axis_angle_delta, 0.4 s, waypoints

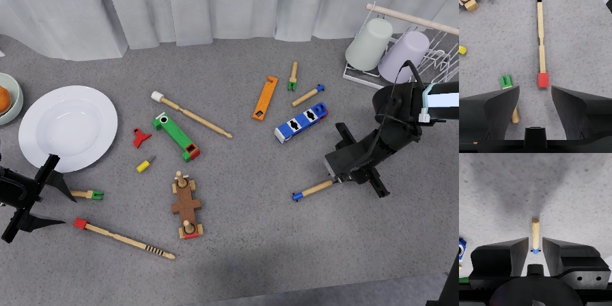R 318 -289 45, -8 48 -87, -99 -11 3, 19. L 400 271 68, -26 -40 -88, -79 61 -4, 43. Camera 157 6 756, 36 -11 -92, -29 -96 1

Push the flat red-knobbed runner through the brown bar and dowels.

right position: 0.0 0.0 0.1; rotation: 0.92 -0.27 -0.28 0.3; gripper: 1.8
left position: -0.6 1.2 -1.2; rotation: 0.38 0.74 0.55 3.3; gripper: 4.2
